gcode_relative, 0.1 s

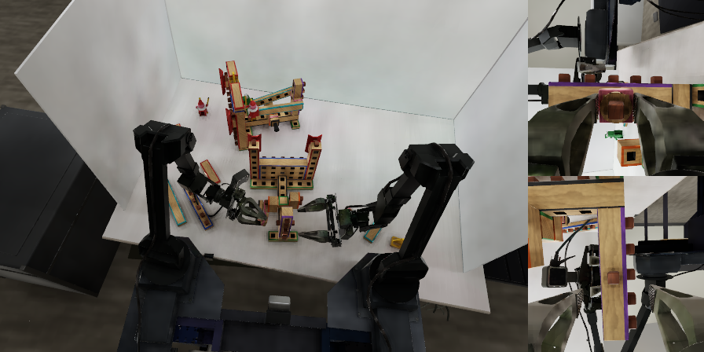R 149 -62 142, -6 97 -25, -100 -5 4, 67. L 151 55 138, -38 -91 -17, -2 19 -98, 31. Camera -197 31 996, 50 3 -87, 7 -100 1

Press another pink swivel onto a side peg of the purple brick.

T1 G91 G1 X-0.8 Y5.5 Z-2.0 A-0.2 B0.1 C0.1 S67.8
T2 G91 G1 X0.0 Y0.0 Z0.0 A0.0 B0.0 C0.0 S0.0
